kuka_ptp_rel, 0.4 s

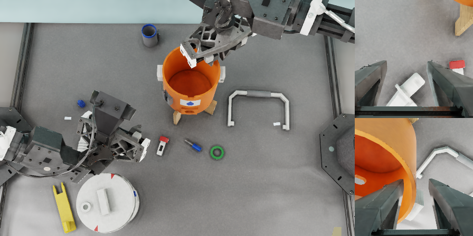R joints -21 14 -5 -1 83 36, 173 -86 192, -2 -1 -100, 51 -86 0, 24. L joints -15 2 36 53 56 -113, 46 107 99, 61 -28 -74, -41 -91 1, 41. Camera -145 -12 810, 28 1 -96, 2 -100 0

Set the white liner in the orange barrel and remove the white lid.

R: PTP_REL {A1 0.07, A2 -0.38, A3 -3.61, A4 0.01, A5 3.87, A6 -0.02}
R: GRIP(24.3)
L: PTP_REL {A1 -3.07, A2 -1.84, A3 -10.05, A4 -17.96, A5 11.30, A6 0.92}
L: GRIP(42.0)
